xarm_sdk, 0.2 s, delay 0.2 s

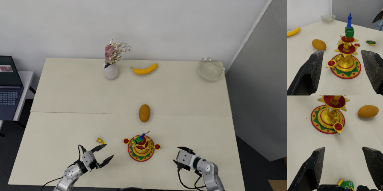R 258 -175 158, 43 64 -64, 90 -35 25, 54. L 255 137 204, 61 -79 -12, -79 -61 1, 54. Camera 72 -42 1107, 46 3 -89, 3 -100 -2
right.set_servo_cartesian([257.9, -175.4, 157.7, 158.4, -46.7, 84.9])
right.set_gripper_position(556)
left.set_servo_cartesian([255.1, 136.8, 203.6, 176.9, -82.9, -49.2])
left.set_gripper_position(557)

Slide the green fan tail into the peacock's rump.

right.set_servo_cartesian([259.1, -189.5, 134.3, 159.6, -28.6, 91.5])
right.set_gripper_position(512)
left.set_servo_cartesian([262.4, 148.7, 200.2, 181.7, -80.2, -51.7])
left.set_gripper_position(567)
